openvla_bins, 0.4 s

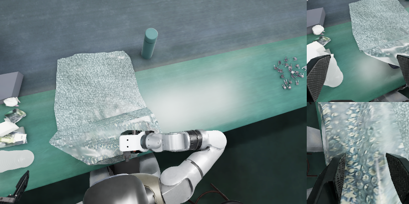R -111 147 697, -78 11 62, -3 -99 14, 47. L -386 190 510, 3 -65 76, 99 11 6, 82. Camera 847, 14 -23 -96

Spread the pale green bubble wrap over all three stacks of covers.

188 98 111 111 110 139 195 128 128 128 128 128 128 255
